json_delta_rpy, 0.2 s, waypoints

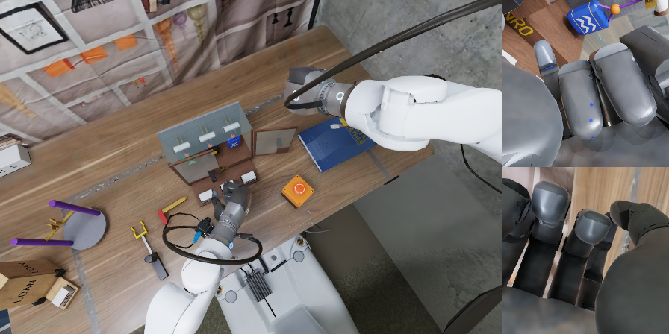R 593 -277 305, 41 -65 -64, -84 -54 0, 0, tips -37 -155 231, -40 -161 231, -11 -127 172, 11 -127 167, 23 -134 139. L 539 9 109, 92 19 -35, 20 -98 0, 30, tips -72 145 220, -72 185 221, -32 148 128, -13 151 125, 2 166 111. Camera 351 12 776, 29 -16 -94, -47 -88 0

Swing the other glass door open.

{"right": {"position": {"x": 0.1, "y": -0.3, "z": 0.2}, "rotation": {"roll": 0.1, "pitch": 0.0, "yaw": -0.1}, "thumb": {"thumb_x": 0.0, "thumb_y": 0.1, "thumb_z": 0.1}, "index": {"index_x": -0.1, "index_y": -0.1, "index_z": 0.1}}, "left": {"position": {"x": 8.6, "y": 1.2, "z": -6.1}, "rotation": {"roll": 0.0, "pitch": -0.1, "yaw": -0.1}, "grip": 0.34, "thumb": {"thumb_x": 0.2, "thumb_y": 0.3, "thumb_z": -0.1}, "index": {"index_x": 0.3, "index_y": -0.7, "index_z": -0.1}}}
